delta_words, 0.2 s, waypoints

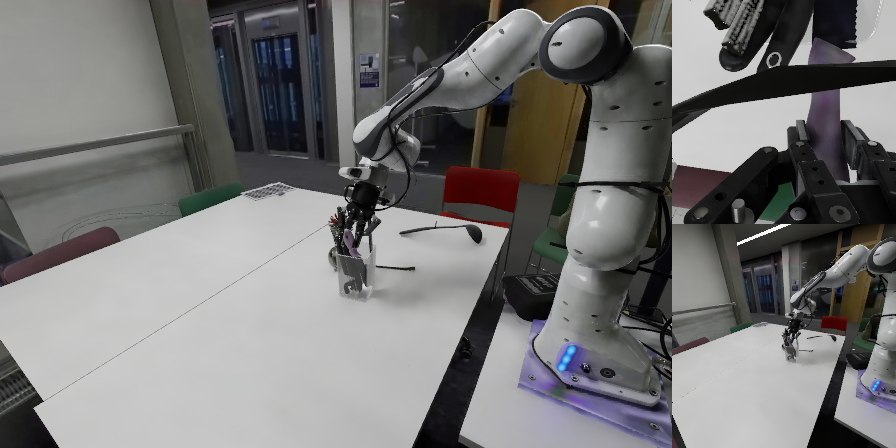R 19 425 807, -35 85 -38, 85 13 -51, 30. Camera 657, -2 41 91, 100 5 0

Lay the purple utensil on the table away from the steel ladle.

R close 30
